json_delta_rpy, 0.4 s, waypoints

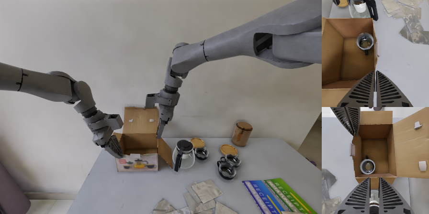R 404 36 182, 1 21 -98, 100 -2 1, 23. L 327 218 119, -1 -34 -94, -100 1 0, 3. Base. Camera -117 25 600, 89 0 -45, 0 -100 0

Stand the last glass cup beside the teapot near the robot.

{"right": {"position": {"x": 4.7, "y": 16.9, "z": -10.7}, "rotation": {"roll": 0.1, "pitch": 0.1, "yaw": 4.1}, "grip": 0.20}, "left": {"position": {"x": -0.3, "y": 0.0, "z": -0.1}, "rotation": {"roll": -0.1, "pitch": 0.0, "yaw": -0.1}, "grip": 0.00}}
